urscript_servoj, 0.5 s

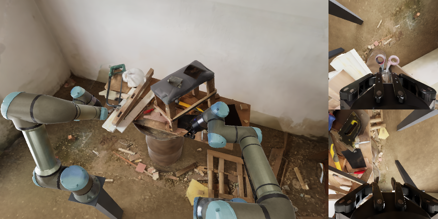R joints 97 -104 125 -117 -66 -76, 358 -112 211, 4 42 -90, -100 9 0, 42. L joints 93 -69 125 -160 -106 47, 526 481 14, 25 -26 -93, 72 69 0, 23. Camera -223 -98 1231, 57 11 -81, 19 -98 0
servoj([1.6877, -1.8112, 2.1743, -2.0448, -1.1459, -1.3312]) # right
rq_move(132) # right
servoj([1.6149, -1.2015, 2.1787, -2.7994, -1.8562, 0.8278]) # left
rq_move(189) # left

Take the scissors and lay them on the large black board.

rq_move(133) # right
servoj([1.6701, -1.2507, 2.2358, -2.7810, -1.8611, 0.8854]) # left
rq_move(255) # left
